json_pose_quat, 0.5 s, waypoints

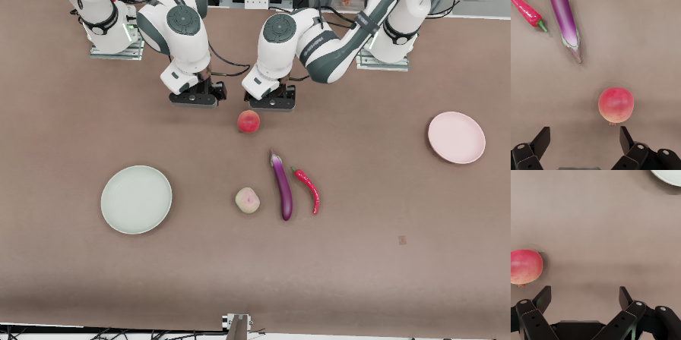R 334 -142 152, 0 -2 -100, -3 -100 2, 89. L 337 63 148, -1 -2 -100, -1 -100 2, 89. Camera 844 15 1048, -31 1 -95, -2 100 2
{"right": {"position": [0.334, -0.142, 0.152], "rotation": [0.008, 1.000, -0.013, -0.001], "gripper": 0.089}, "left": {"position": [0.337, 0.063, 0.148], "rotation": [0.009, 1.000, -0.003, -0.004], "gripper": 0.089}}

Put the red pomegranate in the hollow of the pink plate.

{"right": {"position": [0.317, -0.215, 0.173], "rotation": [0.001, 1.000, -0.006, 0.000]}, "left": {"position": [0.334, 0.015, 0.132], "rotation": [-0.001, 1.000, -0.010, -0.003]}}
